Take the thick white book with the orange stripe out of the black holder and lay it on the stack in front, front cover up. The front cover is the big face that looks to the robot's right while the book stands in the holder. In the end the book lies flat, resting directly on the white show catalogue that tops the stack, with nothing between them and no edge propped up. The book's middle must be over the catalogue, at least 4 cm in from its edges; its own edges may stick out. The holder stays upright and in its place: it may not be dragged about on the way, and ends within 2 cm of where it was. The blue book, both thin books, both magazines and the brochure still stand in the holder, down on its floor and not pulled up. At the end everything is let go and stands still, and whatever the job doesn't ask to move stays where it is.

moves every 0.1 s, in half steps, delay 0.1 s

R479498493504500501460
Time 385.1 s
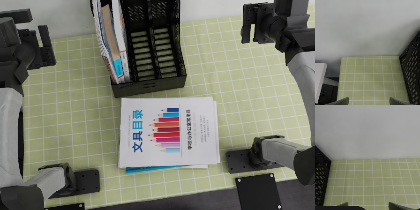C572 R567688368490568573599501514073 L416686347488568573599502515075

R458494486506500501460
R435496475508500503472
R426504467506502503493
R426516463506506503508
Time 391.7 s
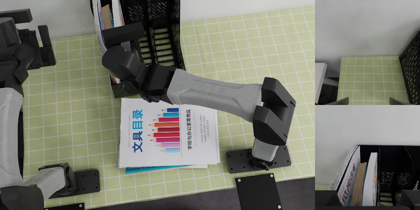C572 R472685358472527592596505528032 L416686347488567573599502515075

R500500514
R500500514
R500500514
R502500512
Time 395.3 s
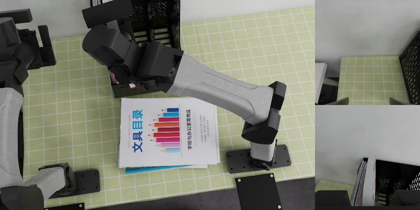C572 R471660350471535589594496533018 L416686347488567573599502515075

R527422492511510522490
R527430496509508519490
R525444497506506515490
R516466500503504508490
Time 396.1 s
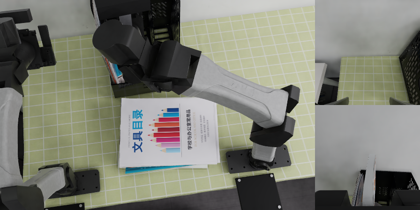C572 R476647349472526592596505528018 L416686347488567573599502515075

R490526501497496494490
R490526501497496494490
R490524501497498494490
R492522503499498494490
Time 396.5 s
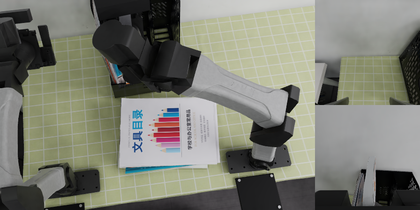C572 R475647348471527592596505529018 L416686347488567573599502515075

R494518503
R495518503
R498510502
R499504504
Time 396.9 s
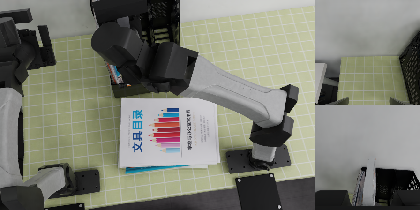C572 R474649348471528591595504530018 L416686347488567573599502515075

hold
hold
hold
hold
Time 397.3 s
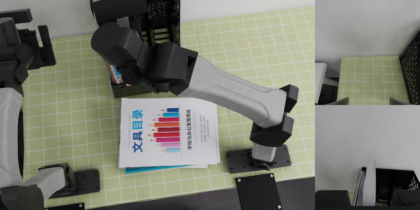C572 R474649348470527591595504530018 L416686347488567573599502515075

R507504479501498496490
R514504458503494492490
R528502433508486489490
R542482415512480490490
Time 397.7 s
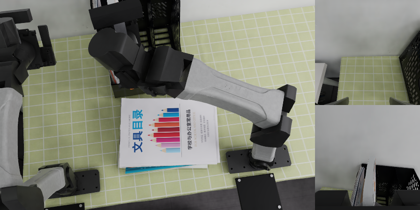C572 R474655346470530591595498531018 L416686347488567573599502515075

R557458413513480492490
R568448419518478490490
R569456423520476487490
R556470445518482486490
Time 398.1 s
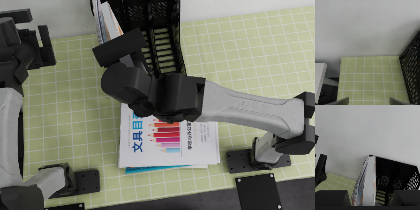C572 R479655330458528586588489546018 L416686347488567573599502515075

R552484449521480479490
R550494446523478477490
R557500437527472469490
R560496436528470470490
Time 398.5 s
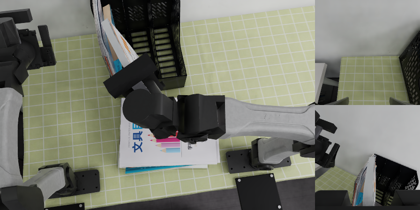C572 R484658320449526582578475557017 L416686347488567573599502515075

R558492444530472472490
R558494448532472470490
R557498451535472469490
R555504455537472469490
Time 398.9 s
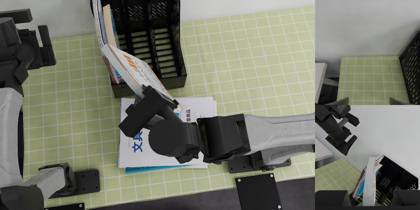C572 R490660309437523574562458566017 L416686347488567573599502515075

R551506457539472469490
R551510457539472467490
R549514456543472468490
R546516458543472470490
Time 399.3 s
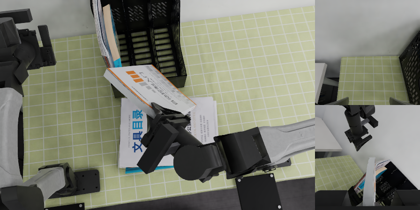C572 R495664299427521565544442568017 L416686347488567573599502515075

R544520458547474470490
R544522460549474470490
R540528459551476471490
R540532461553478471490
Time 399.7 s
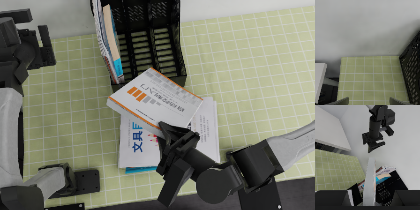C572 R499669290419518556528429564018 L416686347488567573599502515075

R536540461555478471490
R534546460556480472490
R529552464558482474490
R525556465560484474490
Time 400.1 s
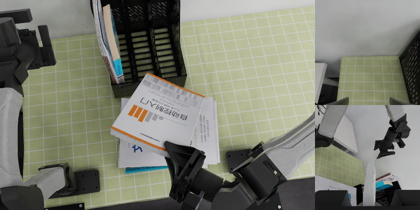C572 R503679279412515544511415552018 L416686347488567573599502515075

R521540481552490477490
R517548482554492475490
R511558479553494479490
R510564475556492478490
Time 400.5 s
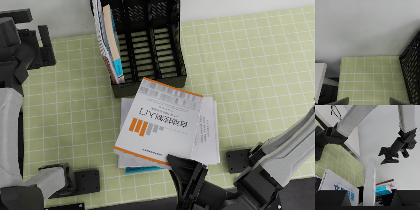C572 R505686274409512540506409540018 L416686347488567573599502515075

R510574475558492474490
R511574477558492476490
R511570481554492477490
R512572488552494477490
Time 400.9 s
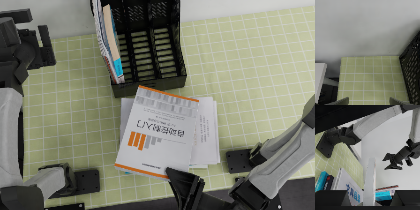C572 R505698268407511536499404526018 L416686347488567573599502515075

R511566491547496480490
R511560493545498482490
R510546497543498482490
R510538503539500483490
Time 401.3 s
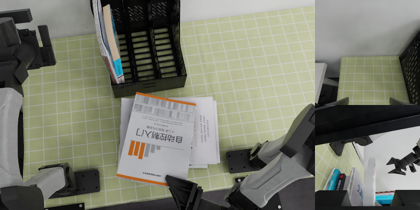C572 R505708265406510534496402517018 L416686347488567573599502515075

R509532505532500484490
R511532506532500486490
R511528506528500488490
R511526506528500488490
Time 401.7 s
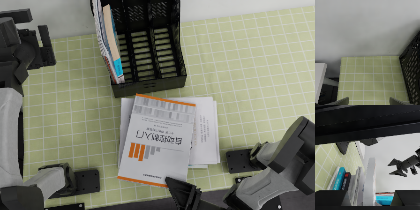C572 R505712265407510534495401513018 L416686347488567573599502515075

R509526505526500487490
R509526505524500489490
R509528505522500489490
R509522505520500489490
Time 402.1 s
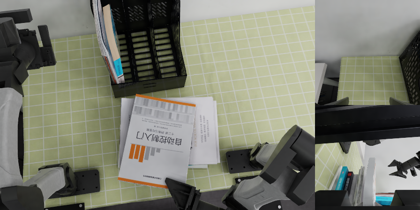C572 R505714265407509534493401509018 L416686347488567573599502515075

R509518507518500490490
R509514507515500492490
R509514507515500492490
R509514507516500490490
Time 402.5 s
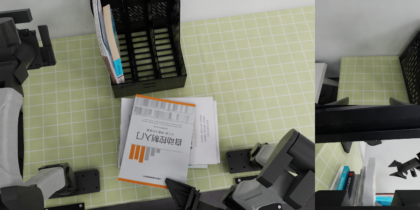C572 R505715265407509534493401508018 L416686347488567573599502515075

R509512507516500490490
R507510505513500492490
R506504503511500495490
R504500501508500497490
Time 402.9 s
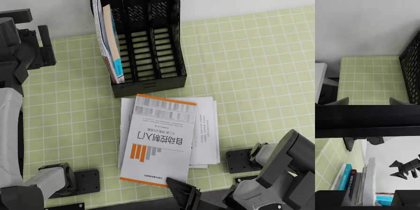C572 R506716265407511534491401506018 L416686347488567573599502515075

R504498503508500497490
R502496502506502499490
R502496502
hold
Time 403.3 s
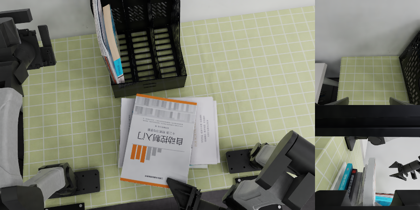C572 R506717265407511535489401502018 L416686347488567573599502515075

hold
hold
R498500498500500500530
R498500498498500500530
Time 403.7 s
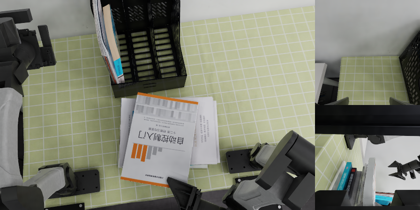C572 R506716266407511535489401501019 L416686347488567573599502515075

R498500498498500500527
R493504491490496503506
R491504489485494504500
R491506489485494504500
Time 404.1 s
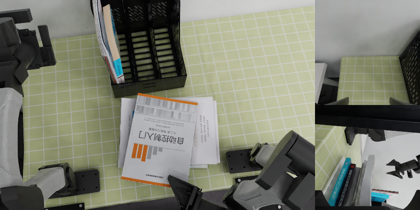C572 R507716267408510539488401496049 L416686347488567573599502515075

R491506489487494504500
R491504489490494503500
R495504493494496499500
R504504470498488500500
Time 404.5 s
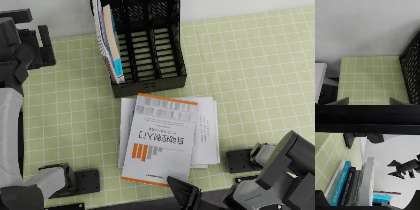C572 R506716266407510536489401500048 L416686347488567573599502515075

R513500451498480502500
R512498455498482502500
R513500461502484498500
R515500468504486499500
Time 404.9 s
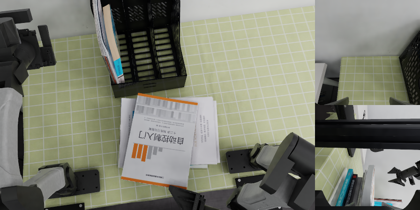C572 R508716259404511527490401502048 L416686347488567573599502515075

R517500466502486498500
R514498472502488500500
R511496477500492500500
R511496481500492502500
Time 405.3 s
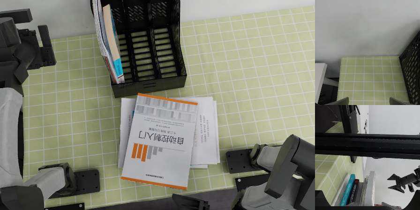C572 R510717253402511519489401500048 L416686347488567573599502515075

R508496483502494500500
R508496485502494500500
R510498485504494501500
R508496487
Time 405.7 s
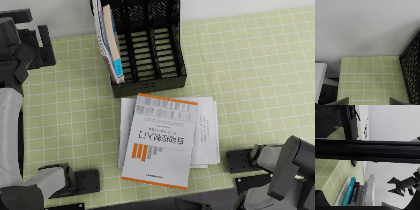C572 R511717251402511515489401500048 L416686347488567573599502515075

R505496493
hold
hold
hold
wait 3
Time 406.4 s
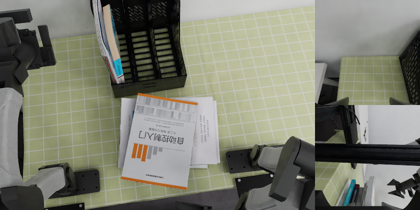C572 R512717249401511513489401500048 L416686347488567573599502515075

hold
hold
hold
hold
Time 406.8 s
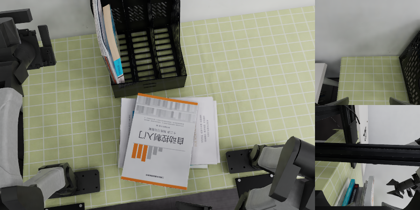C572 R512716250402511514489401499048 L416686347488567573599502515075

hold
hold
hold
hold
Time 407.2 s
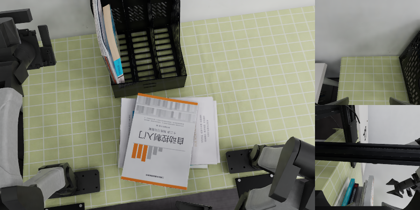C572 R512716250402510514489401499048 L416686347488567573599502515075

done
